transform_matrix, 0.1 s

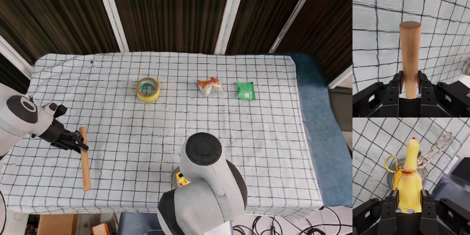R 341 -68 143, 0 0 -100, -83 -56 0, 32. L 430 348 89, -22 -49 -84, 15 -87 47, 23. Camera 222 -25 866, 41 3 -91, 5 -100 -1
right matrix: 0.558 -0.830 0.005 0.341 -0.830 -0.558 -0.002 -0.068 0.004 -0.003 -1.000 0.143; gripper: 0.032
left matrix: 0.964 0.146 -0.221 0.430 0.018 -0.870 -0.492 0.348 -0.264 0.471 -0.842 0.089; gripper: 0.023

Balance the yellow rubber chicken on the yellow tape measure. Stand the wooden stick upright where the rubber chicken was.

right matrix: 0.539 -0.842 -0.002 0.338 -0.842 -0.539 -0.002 -0.049 0.001 0.003 -1.000 0.115; gripper: 0.000
left matrix: 0.984 -0.043 -0.172 0.422 -0.135 -0.810 -0.570 0.312 -0.115 0.584 -0.803 0.117; gripper: 0.000
